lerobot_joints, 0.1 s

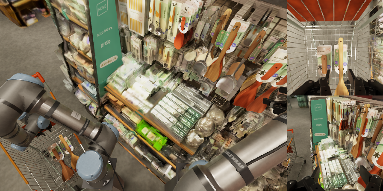R joints -147 -61 -100 -112 148 -94, 219 -415 1416, 69 49 -53, 57 -82 -1, 88. L joints -15 -140 -109 -22 91 29, 270 754 696, -2 -3 -100, 72 -69 0, 43. Camera -125 8 1884, 55 3 -84, 7 -100 1
{"right_j1.pos": -146.8, "right_j2.pos": -61.4, "right_j3.pos": -99.5, "right_j4.pos": -112.4, "right_j5.pos": 147.8, "right_j6.pos": -93.8, "right_grip.pos": 100, "left_j1.pos": -14.9, "left_j2.pos": -139.9, "left_j3.pos": -109.3, "left_j4.pos": -22.4, "left_j5.pos": 90.7, "left_j6.pos": 28.7, "left_grip.pos": 49}

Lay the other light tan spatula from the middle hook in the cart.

{"right_j1.pos": -146.8, "right_j2.pos": -61.4, "right_j3.pos": -99.5, "right_j4.pos": -112.4, "right_j5.pos": 147.8, "right_j6.pos": -93.8, "right_grip.pos": 100, "left_j1.pos": -13.1, "left_j2.pos": -123.9, "left_j3.pos": -119.8, "left_j4.pos": -26.4, "left_j5.pos": 90.0, "left_j6.pos": 30.5, "left_grip.pos": 50}
